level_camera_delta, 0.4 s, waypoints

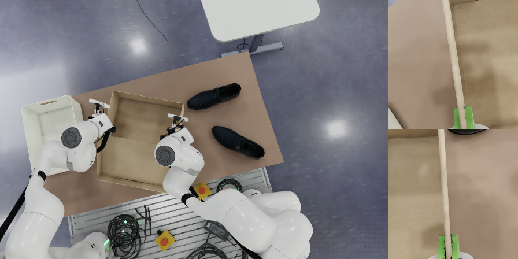R -75 1287 172, 6 95 30, 99 0 -17, 7. L -392 1288 230, 5 95 30, 98 0 -18, 7. Camera 1445, 0 99 16, 100 0 0

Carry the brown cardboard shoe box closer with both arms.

R495535458500500500493 L496535457500500500493
